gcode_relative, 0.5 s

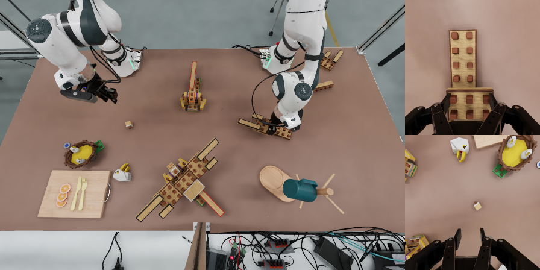R 412 -414 280, -1 0 -100, -21 -98 0, 43. L 457 401 54, 0 0 -100, 93 -37 0, 78. Camera 827 28 939, -34 -2 -94, 0 100 -2

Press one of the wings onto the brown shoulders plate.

T1 G91 G1 X0.0 Y0.0 Z0.0 A0.0 B0.0 C0.0 S42.8
T2 G91 G1 X0.3 Y0.1 Z-2.5 A0.0 B0.0 C0.0 S37.6
